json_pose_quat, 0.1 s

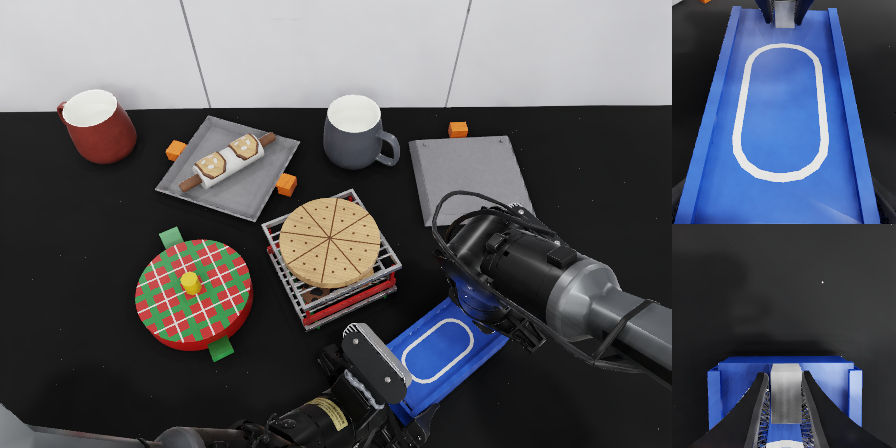R 277 -214 62, 22 -26 -94, -79 -62 -1, 14. L 198 -113 32, 51 -64 -57, -78 -62 0, 80. Camera 16 -37 628, 56 0 -83, 1 -100 0
{"right": {"position": [0.277, -0.214, 0.062], "rotation": [0.069, 0.886, -0.431, 0.155], "gripper": 0.014}, "left": {"position": [0.198, -0.113, 0.032], "rotation": [0.202, 0.797, -0.386, 0.418], "gripper": 0.080}}

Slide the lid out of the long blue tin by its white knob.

{"right": {"position": [0.303, -0.246, 0.063], "rotation": [0.071, 0.887, -0.428, 0.159], "gripper": 0.000}, "left": {"position": [0.197, -0.112, 0.032], "gripper": 0.072}}
